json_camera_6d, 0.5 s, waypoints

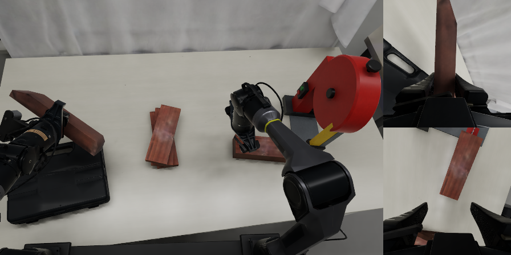R 152 19 836, 9 39 92, 29 87 -40, 99. L -350 -16 726, -3 -35 94, 49 -82 -29, 40. Camera 869, 10 -44 -89
{"right": {"position": [0.152, 0.019, 0.836], "rotation": [0.954, -0.298, 0.030, 0.285, 0.872, -0.398], "gripper": 0.099}, "left": {"position": [-0.350, -0.016, 0.726], "rotation": [-0.872, -0.450, -0.194, 0.489, -0.823, -0.290], "gripper": 0.040}}

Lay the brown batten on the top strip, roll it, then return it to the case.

{"right": {"position": [0.026, 0.002, 0.830], "rotation": [0.604, -0.772, 0.198, 0.796, 0.578, -0.177], "gripper": 0.100}, "left": {"position": [-0.381, 0.084, 0.733], "rotation": [-0.507, -0.860, -0.055, 0.852, -0.510, 0.116], "gripper": 0.020}}
